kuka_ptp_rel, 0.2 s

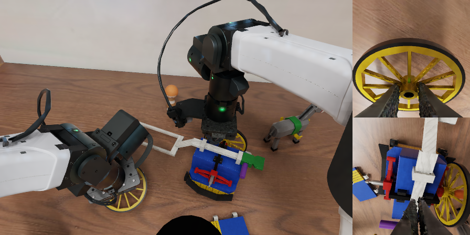R joints 31 112 100 -77 1 -57, 323 -66 152, 2 -3 -100, 100 -5 2, 0. L joints -32 75 38 -36 -10 -59, 229 140 73, 35 -1 -94, 43 -89 17, 19. Camera -25 2 567, 70 4 -71, 9 -100 3

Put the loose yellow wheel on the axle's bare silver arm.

R: PTP_REL {A1 0.02, A2 0.12, A3 0.02, A4 -0.06, A5 -0.20, A6 -0.04}
L: PTP_REL {A1 -7.81, A2 -1.31, A3 -3.69, A4 6.27, A5 -5.94, A6 -1.48}
L: GRIP(1.7)
